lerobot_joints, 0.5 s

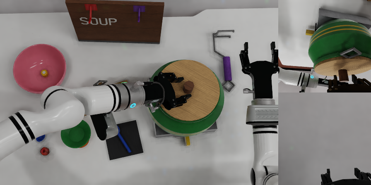R joints 27 120 -23 7 -48 -77 1, 493 -311 176, 99 -4 12, -5 -100 7, 62. L joints -46 -101 135 75 93 27 40, 387 -104 184, 26 -78 -56, 95 32 0, 42. Camera 99 11 1040, 31 -1 -95, -4 -100 0
{"right_j1.pos": 26.7, "right_j2.pos": 119.6, "right_j3.pos": -23.1, "right_j4.pos": 7.0, "right_j5.pos": -48.3, "right_j6.pos": -77.5, "right_j7.pos": 1.2, "right_grip.pos": 100, "left_j1.pos": -46.1, "left_j2.pos": -101.3, "left_j3.pos": 135.0, "left_j4.pos": 75.3, "left_j5.pos": 92.6, "left_j6.pos": 26.8, "left_j7.pos": 39.8, "left_grip.pos": 68}

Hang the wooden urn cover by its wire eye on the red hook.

{"right_j1.pos": 26.7, "right_j2.pos": 119.6, "right_j3.pos": -23.1, "right_j4.pos": 7.0, "right_j5.pos": -48.3, "right_j6.pos": -77.5, "right_j7.pos": 1.2, "right_grip.pos": 100, "left_j1.pos": -48.3, "left_j2.pos": -105.6, "left_j3.pos": 134.7, "left_j4.pos": 69.4, "left_j5.pos": 92.2, "left_j6.pos": 25.7, "left_j7.pos": 41.6, "left_grip.pos": 51}
